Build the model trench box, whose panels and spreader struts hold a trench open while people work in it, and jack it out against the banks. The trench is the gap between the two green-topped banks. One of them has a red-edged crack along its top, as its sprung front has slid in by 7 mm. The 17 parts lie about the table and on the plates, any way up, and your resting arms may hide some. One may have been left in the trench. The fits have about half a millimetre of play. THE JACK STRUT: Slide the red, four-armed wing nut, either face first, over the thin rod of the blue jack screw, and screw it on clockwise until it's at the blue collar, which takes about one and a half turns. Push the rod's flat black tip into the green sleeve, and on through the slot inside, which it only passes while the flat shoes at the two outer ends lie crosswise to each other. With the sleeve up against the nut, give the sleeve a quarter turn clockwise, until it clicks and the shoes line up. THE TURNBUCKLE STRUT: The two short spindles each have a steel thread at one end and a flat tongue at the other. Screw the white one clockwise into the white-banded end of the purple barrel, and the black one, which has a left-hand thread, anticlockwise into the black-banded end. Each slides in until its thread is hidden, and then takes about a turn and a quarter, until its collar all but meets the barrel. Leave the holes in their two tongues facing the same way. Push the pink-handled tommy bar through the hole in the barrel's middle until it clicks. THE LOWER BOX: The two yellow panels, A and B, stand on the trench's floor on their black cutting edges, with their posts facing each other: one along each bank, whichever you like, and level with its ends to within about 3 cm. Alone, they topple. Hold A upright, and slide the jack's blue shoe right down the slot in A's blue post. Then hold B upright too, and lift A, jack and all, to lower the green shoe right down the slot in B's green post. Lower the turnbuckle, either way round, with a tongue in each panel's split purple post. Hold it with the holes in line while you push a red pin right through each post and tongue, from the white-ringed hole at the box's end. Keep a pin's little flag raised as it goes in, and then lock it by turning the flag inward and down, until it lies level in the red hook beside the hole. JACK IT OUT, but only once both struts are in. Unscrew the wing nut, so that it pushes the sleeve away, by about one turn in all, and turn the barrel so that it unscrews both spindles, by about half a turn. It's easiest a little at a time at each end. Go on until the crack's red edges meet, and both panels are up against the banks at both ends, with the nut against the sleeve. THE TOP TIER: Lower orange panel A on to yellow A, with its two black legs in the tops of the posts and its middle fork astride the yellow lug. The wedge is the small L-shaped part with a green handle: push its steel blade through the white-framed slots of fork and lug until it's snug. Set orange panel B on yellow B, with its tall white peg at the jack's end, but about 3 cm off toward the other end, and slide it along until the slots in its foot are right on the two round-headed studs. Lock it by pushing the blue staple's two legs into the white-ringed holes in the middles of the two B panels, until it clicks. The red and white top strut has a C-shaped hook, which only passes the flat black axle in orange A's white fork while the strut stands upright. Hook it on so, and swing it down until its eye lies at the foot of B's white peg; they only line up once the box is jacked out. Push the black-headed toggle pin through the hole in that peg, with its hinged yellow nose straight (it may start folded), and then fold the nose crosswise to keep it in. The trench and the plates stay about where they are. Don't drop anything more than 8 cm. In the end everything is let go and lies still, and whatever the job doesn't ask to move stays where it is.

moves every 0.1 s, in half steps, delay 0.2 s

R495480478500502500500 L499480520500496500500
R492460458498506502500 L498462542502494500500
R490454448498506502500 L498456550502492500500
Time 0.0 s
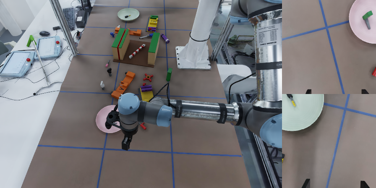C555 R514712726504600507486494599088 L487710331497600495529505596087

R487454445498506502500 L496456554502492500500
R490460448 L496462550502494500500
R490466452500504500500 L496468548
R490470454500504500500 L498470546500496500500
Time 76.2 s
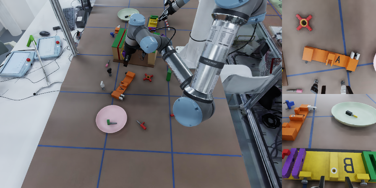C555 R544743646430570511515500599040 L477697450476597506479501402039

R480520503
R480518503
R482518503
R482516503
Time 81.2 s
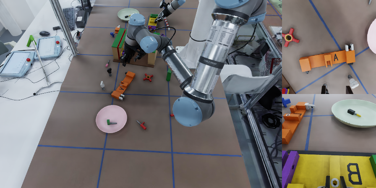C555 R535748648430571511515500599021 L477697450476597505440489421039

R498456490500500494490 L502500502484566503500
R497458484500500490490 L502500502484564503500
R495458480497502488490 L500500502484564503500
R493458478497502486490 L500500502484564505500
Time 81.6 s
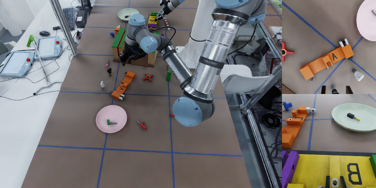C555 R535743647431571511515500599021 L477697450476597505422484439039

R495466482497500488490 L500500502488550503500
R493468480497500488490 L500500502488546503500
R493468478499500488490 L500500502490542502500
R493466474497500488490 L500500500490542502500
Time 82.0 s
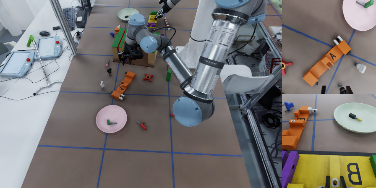C555 R534738644435575510516500599021 L477697450476597506408479465039

R493464470497500488490 L500500500490542502500
R492464466497500486490 L500500500490542502500
R492464466497500486490 L500500500488542503500
R490464466497500486490 L500500500488542503500
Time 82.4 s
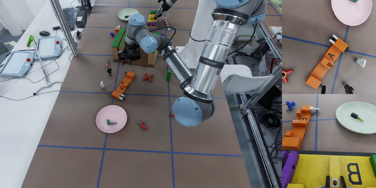C555 R533734642439579510516500599021 L477697450476597506404477483039

R492464466497500486490 L500500500490540502500
R490466464497500486490 L500500500490540502500
R490466464497500486490 L500500502490540502500
R490468462497500488490 L500500502490542502500
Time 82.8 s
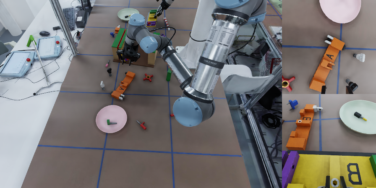C555 R532730638444582509516500599021 L477697450476597505403476501039

R490468460497500488490 L500500502490542502500
R490470460497500488490 L500500502490542502500
R490470460497500486490 L500500500488542503500
R490470460497500486490 L500500500488542503500
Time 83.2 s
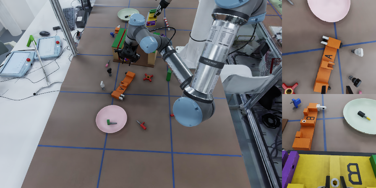C555 R531727634448585508516501599021 L477697450476597506404475516039

R490470462497500486490 L500500500490542502500
R490472460497500488490 L500500500490542502500
R488472461497500488490 L500500502490542502500
R488474459497502488490 L500500502490542502500
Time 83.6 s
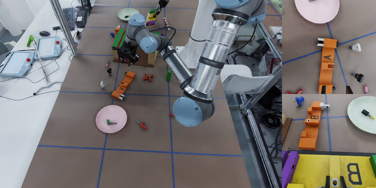C555 R530723629453588507516501599021 L477697450476597505410475536039

R488474459497502488490 L500500500490542502500
R488474459497502488490 L500500500488542503500
R490474458497500488490 L500500500488542503500
R490474456497500488490 L500500500488542503500
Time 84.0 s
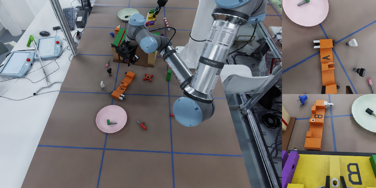C555 R529720624458590507517501599021 L477697450476597506418476552039

R490474458497500488490 L500500500490540502500
R490476458497500488490 L500500502490540502500
R488476459497500488490 L500500502490542502500
R488478457497500488490 L500500502490542502500
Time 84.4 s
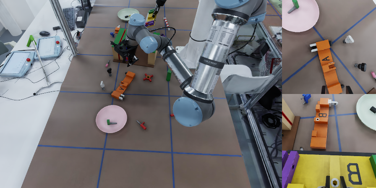C555 R527718619462592506517501599021 L477697450476597505429478567039

R488478457497500488490 L500500502490542502500
R488478457497500488490 L500500502490542502500
R488478457497500488490 L500500500490542502500
R488480457497500488490 L502500500488542503500
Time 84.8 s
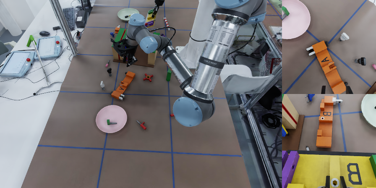C555 R526715614467594505517501599021 L477697450476597506442481579039

R488482459497500488490 L502500500490542502500
R488482459497500488490 L500500500490542502500
R488484459497500488490 L500500500490542502500
R488484459497502488490 L500500500490542502500
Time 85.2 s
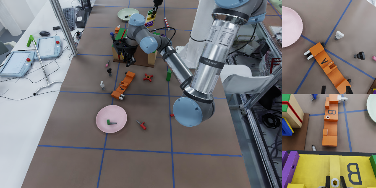C555 R525712608472596503517502599021 L477697450476597506457484589039

R488484457497502488490 L500500500488542503500
R488484457497502488490 L500500500488542503500
R488484457499500488490 L500500500488542503500
R488484457499500488490 L500500500488542503500
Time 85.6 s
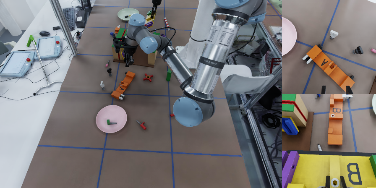C555 R523710603476597502518502598021 L477697450476597506473487595039

R490484458499500488490 L500500502490540502500
R490486456499500488490 L500500502492530500500
R490486456497500488490 L500500502496520500500
R488486457497500488490 L502500502498512500500
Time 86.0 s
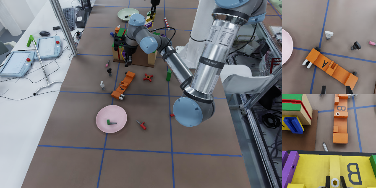C555 R522708598481598502518502598021 L477697450476597505490492599039

R488486457497500488490 L500500502498506500500
R488488457497500488490
R488488455497502488490
R488488455497502488490
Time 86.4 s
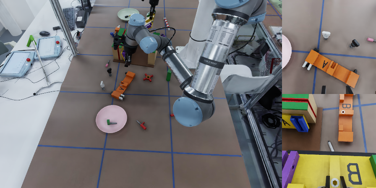C555 R521707593485599501518502598021 L477697450476597506496493600039

R488488457500502490490
R488488457499500488490
R488488457499500488490
R488488457497500488490
